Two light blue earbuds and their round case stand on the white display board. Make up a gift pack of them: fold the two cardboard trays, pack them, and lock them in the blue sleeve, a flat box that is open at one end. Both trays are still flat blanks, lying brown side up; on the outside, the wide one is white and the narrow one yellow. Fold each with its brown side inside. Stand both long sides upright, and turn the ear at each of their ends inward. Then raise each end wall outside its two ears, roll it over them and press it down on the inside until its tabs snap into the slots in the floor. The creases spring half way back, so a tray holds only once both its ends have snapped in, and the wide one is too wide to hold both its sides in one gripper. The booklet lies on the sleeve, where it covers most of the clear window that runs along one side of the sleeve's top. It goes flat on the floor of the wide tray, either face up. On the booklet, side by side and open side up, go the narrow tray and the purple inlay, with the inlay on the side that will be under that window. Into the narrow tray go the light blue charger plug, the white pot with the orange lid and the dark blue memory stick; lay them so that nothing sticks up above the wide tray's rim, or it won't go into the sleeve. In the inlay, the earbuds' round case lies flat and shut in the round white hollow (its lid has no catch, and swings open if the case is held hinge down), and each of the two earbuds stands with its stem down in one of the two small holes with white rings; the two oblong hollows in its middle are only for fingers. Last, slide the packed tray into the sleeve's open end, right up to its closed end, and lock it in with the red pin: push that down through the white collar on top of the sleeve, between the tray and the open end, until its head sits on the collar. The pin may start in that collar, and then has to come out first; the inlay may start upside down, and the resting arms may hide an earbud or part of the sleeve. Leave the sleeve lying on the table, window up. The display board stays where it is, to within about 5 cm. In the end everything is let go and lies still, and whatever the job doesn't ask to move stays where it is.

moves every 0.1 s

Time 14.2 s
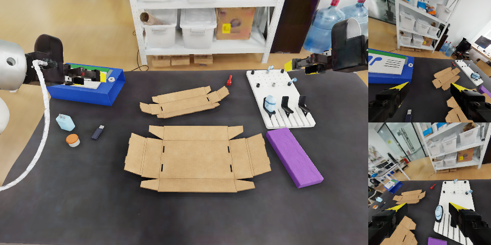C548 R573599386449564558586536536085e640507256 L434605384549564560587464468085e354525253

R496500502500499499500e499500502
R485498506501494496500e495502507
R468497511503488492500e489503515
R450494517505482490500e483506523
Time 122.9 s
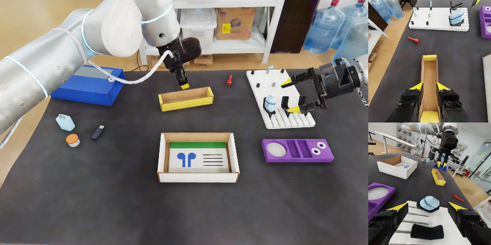C548 R575630390417555513494468594082e674587263 L498629407528595512519507402026e397572303

L504507514497499497500
L503508513498498497500
L502508511498499498500
L503506509498500498500
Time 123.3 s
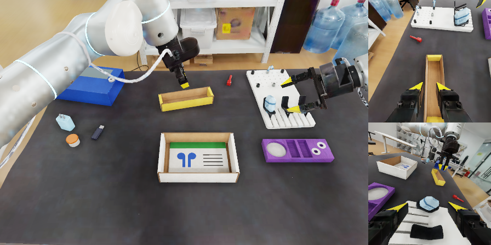C548 R575629390417555513494468594082e674587263 L498632411531595509520503402026e402575304

L503504507
L503503506499499498500
L503502505
L502502505
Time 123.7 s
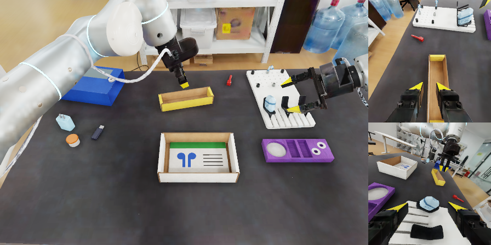C548 R575629390417554513494467594082e674587263 L497633413532594508521501402026e404576305

L503502505499500499500
L503502504
L503500503
L503499501
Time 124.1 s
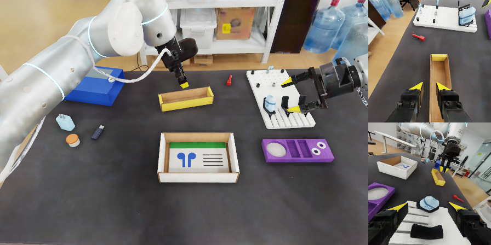C548 R575629390417555513494467594082e674587263 L497634414533594507521500402026e406577305

L503498500
L503498500
L503499500
L502499500
hold
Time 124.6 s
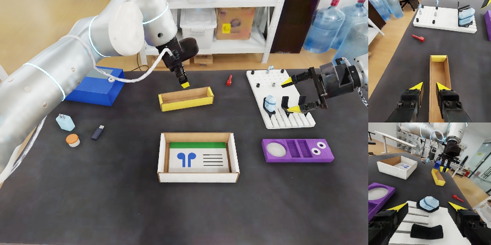C548 R575629390417555513494467594082e674587263 L498634414533594507521500402026e406577305

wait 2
R492505502500500500494 L500509500
R486509503500500500494 L500516500
R482512502 L499521499
R486510499 L498517498
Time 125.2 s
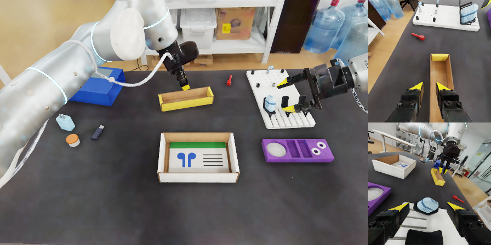C548 R572631392417555514494467594077e673588265 L498638414533594507521500402026e406579305

R489508500499500500495 L499513498499500500496
R490507501499500500495 L499511499
R489508500 L499512499
R490507500 L498512499
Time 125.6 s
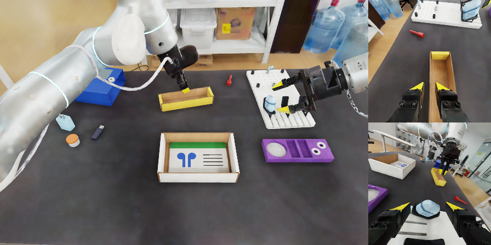C548 R569633392417555514494467594072e672589266 L498641414534594507521500402023e406581305

R492507501 L498511499
R493506501 L499509499
R493506500 L499509499
R493506501 L499509499
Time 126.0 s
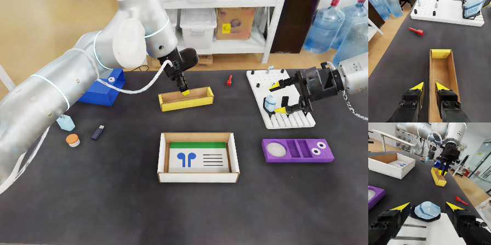C548 R567634393417555514494467594072e671589267 L498644414534594507521500402023e406582305

R494505500 L499508499
R496504500500500500469 L499505499500501500477
R498503500500500500469 L499503500500501500477
R498503499499499500482 L499503500500500500490
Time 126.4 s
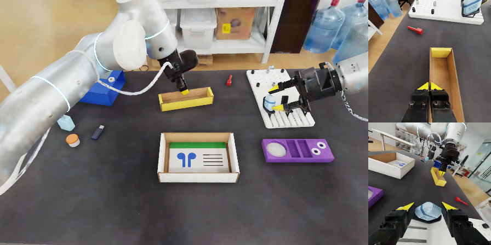C548 R566635393417555514494467594055e671590268 L498645414534594507520500402002e406582305

R498503499499499500488 L499502500
R498503499499500501488 L499502500
R498503499500500501488 L499502500
R499503498 L499502500
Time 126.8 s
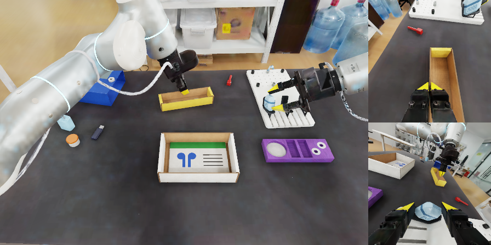C548 R566635393417554514495467594055e670590268 L498645414534594507520500402002e406583305

R499502498 L499502500
R499502498 L499502499
R499502498 L499502499
R499502499 L499502499
R499502499 L499502499
R499502499 L499502499
R499502499 L499502499
R500487496 L499482499
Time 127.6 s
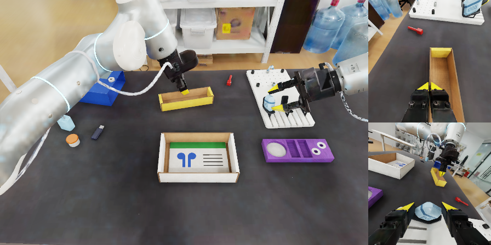C548 R566635393417554514495467594055e670590268 L498645414534594507520500402002e406583305

R502472493 L499462499
R503470492503497496490 L501451494501501501498
R504474494507494492490 L504450489502502501498
R501482494507493491490 L504459485502504501498
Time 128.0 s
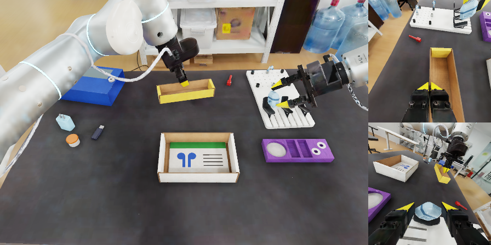C548 R566627389420559511487464593055e672584266 L498631410533594505519499402002e403575304

R500486492507493491490 L504473476501504501498
R500490490507493490490 L503482468501503501498
R500491488507493491490 L503489464501504501498
R499492487507492491490 L501494463501504501498
